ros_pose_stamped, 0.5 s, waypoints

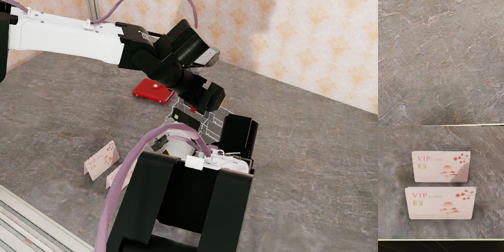R 237 -94 117, 6 90 -44, 100 -7 1, 85. L 484 -35 116, 69 -11 -71, -17 -99 -1, 92. Camera -122 -392 652, 62 40 -68, 54 -84 0
right_pose: {position: {x: 0.2367, y: -0.0937, z: 0.1168}, orientation: {x: -0.619, y: -0.581, z: -0.388, w: 0.360}}
right_gripper: {position: 0.0847}
left_pose: {position: {x: 0.4835, y: -0.0347, z: 0.1161}, orientation: {x: 0.923, y: -0.079, z: 0.376, w: 0.028}}
left_gripper: {position: 0.0920}

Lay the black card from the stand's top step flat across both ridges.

right_pose: {position: {x: 0.2365, y: -0.0933, z: 0.1178}, orientation: {x: -0.621, y: -0.581, z: -0.384, w: 0.359}}
right_gripper: {position: 0.0815}
left_pose: {position: {x: 0.4904, y: -0.0362, z: 0.1561}, orientation: {x: 0.923, y: -0.079, z: 0.376, w: 0.027}}
left_gripper: {position: 0.0816}
